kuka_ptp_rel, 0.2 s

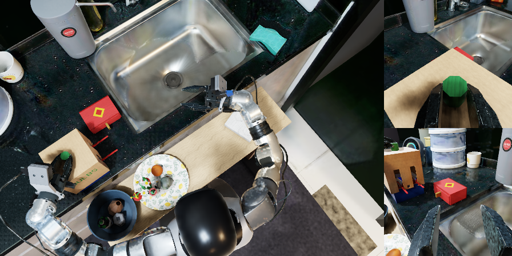R joints -45 -39 11 20 52 17 56, 378 -62 164, 37 93 6, 93 -37 -1, 44. L joints -11 83 38 8 -50 55 -58, 303 314 190, 85 -44 -30, -45 -89 3, 24. Camera 4 45 1070, 29 -10 -95, -33 -95 0

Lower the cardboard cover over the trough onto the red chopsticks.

R: GRIP(43.8)
L: PTP_REL {A1 1.05, A2 -1.21, A3 0.45, A4 -0.61, A5 0.59, A6 -0.75, A7 0.02}
L: GRIP(0.0)
